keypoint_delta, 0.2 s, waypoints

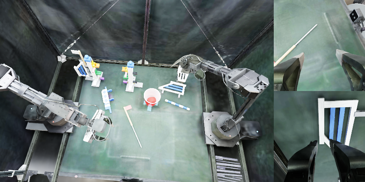R 284 922 505, -1 100 -1, -27 -2 -96, 22. L -119 797 140, 67 71 -22, -32 1 -95, 60. Camera 984, 1 91 42, 100 -1 0

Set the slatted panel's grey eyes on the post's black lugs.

R500515500499500495502501504 L500500500498500496502500504
